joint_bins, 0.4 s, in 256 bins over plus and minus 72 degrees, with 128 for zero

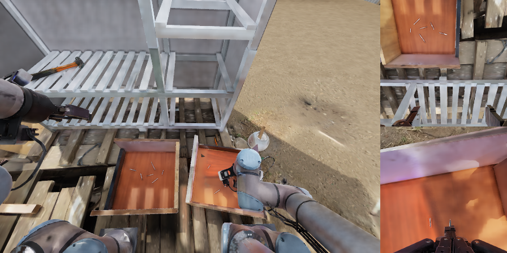R joints 80 -99 155 -149 -97 -79, 285 -256 147, 5 -13 -99, -93 35 -10, 1. L joints 71 -126 112 -103 -81 -16, 378 367 553, 47 0 -88, 0 100 0, 87. Camera 86 3 897, 59 -2 -81, -2 -100 1

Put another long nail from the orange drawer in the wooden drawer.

156 135 106 147 131 184 0 128 128 128 128 128 128 255
